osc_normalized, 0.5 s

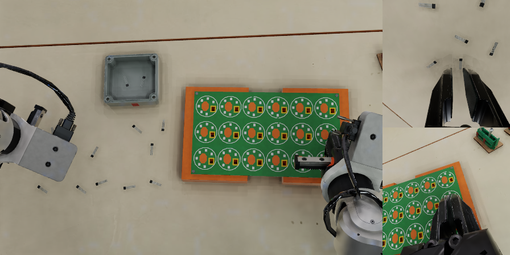R 320 -144 56, 77 -1 -64, -2 -100 -1, 1. L 307 265 29, 3 -3 -100, -92 39 -3, 14. Camera 163 -12 690, 26 9 -96, 1 -100 -8

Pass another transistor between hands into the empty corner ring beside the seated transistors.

[-0.002, -0.002, -0.002, 0.000, 0.000, 0.000, 1.00, 0.003, -0.003, 0.000, 0.003, 0.004, -0.004, 0.65]
